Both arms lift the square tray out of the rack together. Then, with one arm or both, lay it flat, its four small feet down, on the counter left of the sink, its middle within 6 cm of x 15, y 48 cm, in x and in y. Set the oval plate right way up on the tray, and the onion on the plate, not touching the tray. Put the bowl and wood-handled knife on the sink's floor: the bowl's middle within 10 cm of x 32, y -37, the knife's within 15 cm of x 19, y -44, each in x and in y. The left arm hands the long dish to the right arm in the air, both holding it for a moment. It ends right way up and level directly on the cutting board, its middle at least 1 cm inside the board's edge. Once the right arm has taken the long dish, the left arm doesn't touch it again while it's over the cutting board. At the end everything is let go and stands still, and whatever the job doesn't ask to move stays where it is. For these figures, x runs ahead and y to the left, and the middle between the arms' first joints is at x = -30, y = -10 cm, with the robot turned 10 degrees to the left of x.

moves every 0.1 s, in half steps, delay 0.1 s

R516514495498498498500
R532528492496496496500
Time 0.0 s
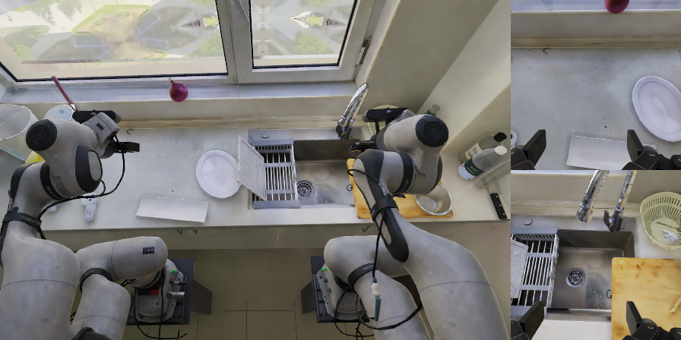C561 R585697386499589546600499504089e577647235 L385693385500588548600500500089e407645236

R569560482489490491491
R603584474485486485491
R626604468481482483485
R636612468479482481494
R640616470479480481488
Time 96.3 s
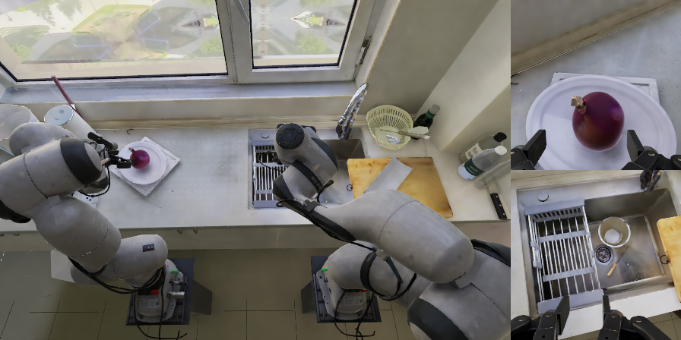C561 R528719382515594532598491481040e583625265 L352753418530578555587502450089e387622320

L512402463
L512442469496498496500
L510470473496498496500
L507488478494498496500
L505494482494498496500
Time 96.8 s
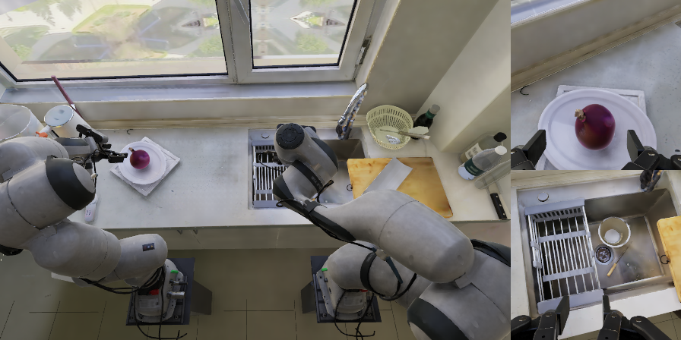C561 R528719382515594532598491481040e583625265 L353742416531577556587502450089e390619306

L503494484
L501494484
L499492486
L501492490
L502492494
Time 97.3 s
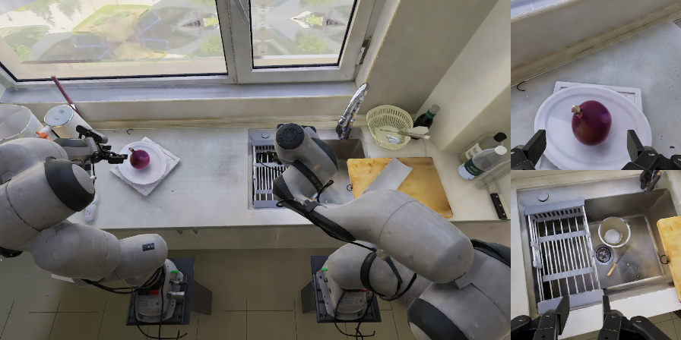C561 R528719382515594532598491481040e583625265 L353742414531578554587499451089e390618305

L502496498
hold
hold
hold
hold
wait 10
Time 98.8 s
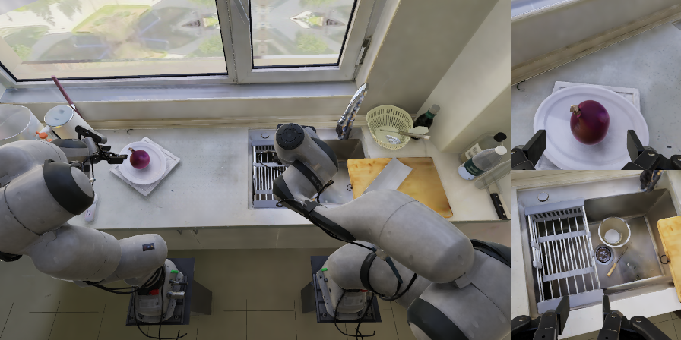C561 R528719382515594532598491481040e583625265 L353741413531578554587499451089e390618304

hold
hold
L498498504
L498498504
hold
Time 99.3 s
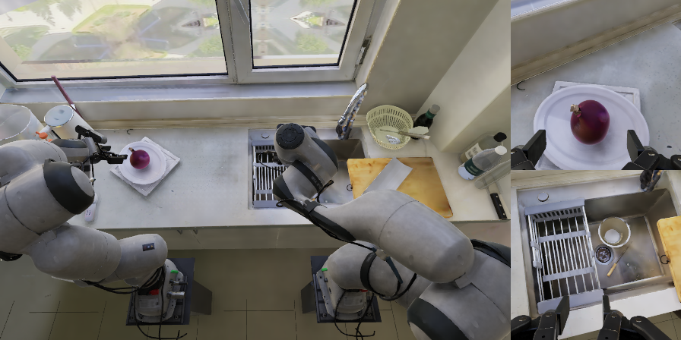C561 R528719382515594532598491481040e583625265 L353741414531578554587499451089e390618304

done
